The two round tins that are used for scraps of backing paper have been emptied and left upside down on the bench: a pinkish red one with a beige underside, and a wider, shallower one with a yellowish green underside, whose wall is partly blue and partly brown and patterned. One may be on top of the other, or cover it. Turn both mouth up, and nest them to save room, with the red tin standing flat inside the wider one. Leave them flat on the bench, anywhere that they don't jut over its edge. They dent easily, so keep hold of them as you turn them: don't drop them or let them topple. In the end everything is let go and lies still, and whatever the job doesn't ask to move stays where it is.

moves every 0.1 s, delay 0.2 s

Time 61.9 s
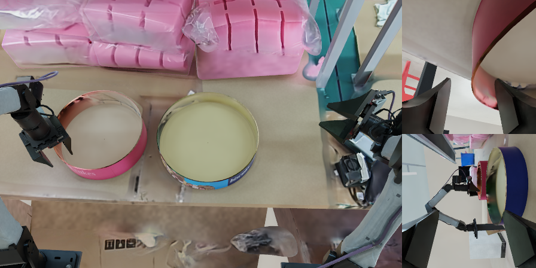C562 R586701378423505563504600497088 L396727360502600494581502559059

L496508513506500502500
L496507512506499502500
L496504512506499502500
L497501513506499502500
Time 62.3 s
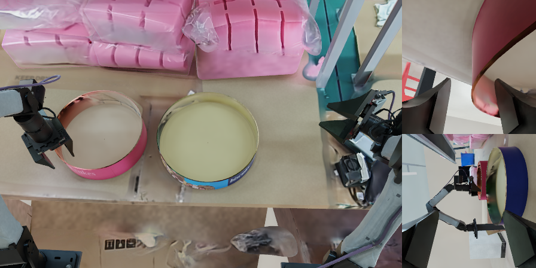C562 R586701378423505563504600497088 L396730360502600494581502558059

L497500513505499502500
L497499513505500502500
L497499512505499502500
L497498513505499502500
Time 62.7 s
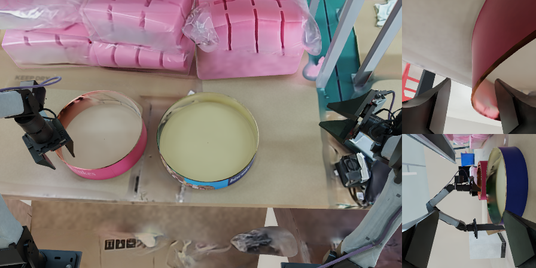C562 R586701378423505563504600497088 L396731360502600494581502558059

L497497512505499502500
L497497510504499502500
L498497508503499501500
L499497507
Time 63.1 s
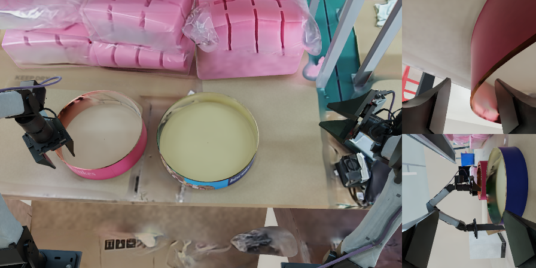C562 R586701378423505563504600497088 L395732362501600496581501558059

L500497505
L500496505
L500497504
L500497503
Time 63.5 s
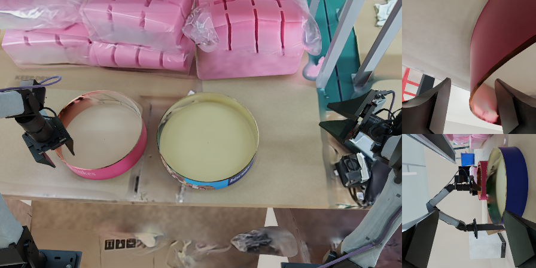C562 R586701378423505563504600497088 L395732363501600497581501558059

L500498501
hold
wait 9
L500499500501500500460
L500499500501500500460
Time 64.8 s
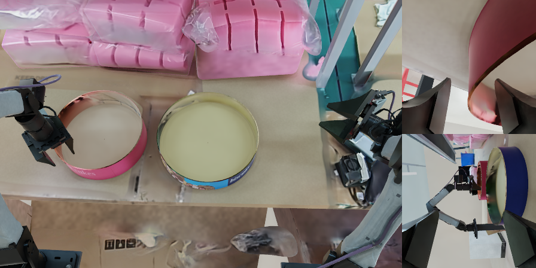C562 R586701378423505563504600497088 L395731363501600498581501559059

L500499500500500500460
L500499500500500500479
L500500500500500500486
hold
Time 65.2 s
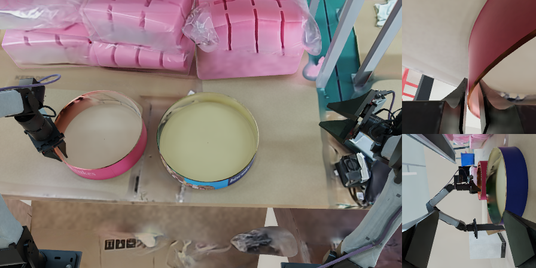C562 R586701378423505563504600497088 L395731363500600498581501558004

hold
hold
L504491504502500498498
L507481509504500496498
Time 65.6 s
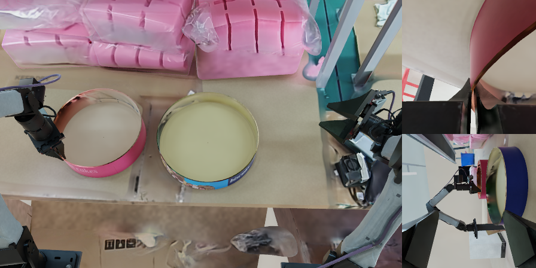C562 R586701378423505563504600497088 L395731363500600498581501559003

L506470508504500497498
L505461507504500497498
L508461503501496491498
L511466497499492486498
L522469492495490479498
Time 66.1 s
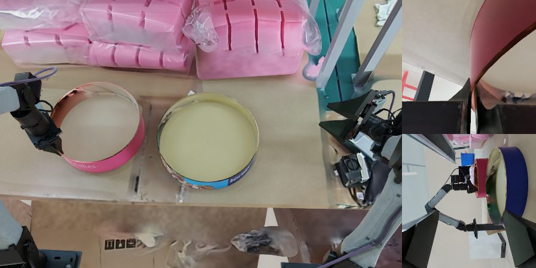C562 R586701378423505563504600497087 L395725366500600502581499559003

L531468489493489475498
L543463493492492475498
L552459497493494477498
L556460498494497482498
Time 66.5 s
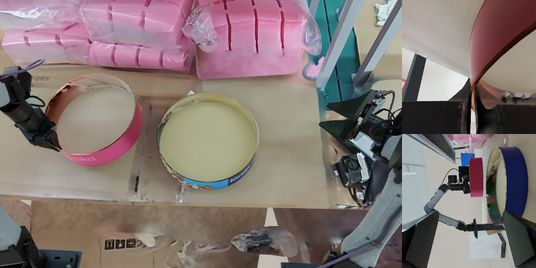C562 R586701378423505563504600497087 L399717365514599499573491567003

L560464496494500486498
L554469494494501489498
L551471495494502492498
L549472496495502494498
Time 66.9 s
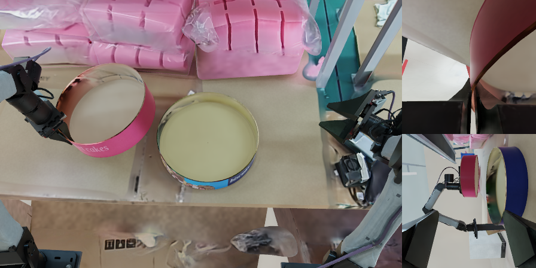C562 R586701378423505563504600497087 L413709366521598495572488568003

L548474497496502495498
L550479496496503497498
L550483494496503499498
L549486495496503501498
